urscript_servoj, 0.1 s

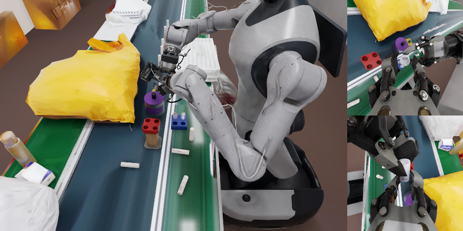R joints -29 -39 30 -116 -26 -22 43, 403 -11 305, 26 79 -56, 97 -21 15, 23. L joints 58 -63 -63 -125 26 26 -68, 402 11 333, 42 -71 -57, -50 -70 50, 33. Camera 357 755 919, 0 -69 -73, -100 1 0
servoj([-0.5012, -0.6736, 0.5304, -2.0258, -0.4614, -0.3758, 0.7444]) # right
rq_move(206) # right
servoj([1.0063, -1.1007, -1.1042, -2.1793, 0.4484, 0.4483, -1.1908]) # left
rq_move(186) # left

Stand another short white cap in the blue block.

servoj([-0.5009, -0.6737, 0.5313, -2.0276, -0.4613, -0.3735, 0.7456]) # right
rq_move(255) # right
servoj([1.0030, -1.1014, -1.1030, -2.1767, 0.4499, 0.4495, -1.1922]) # left
rq_move(255) # left
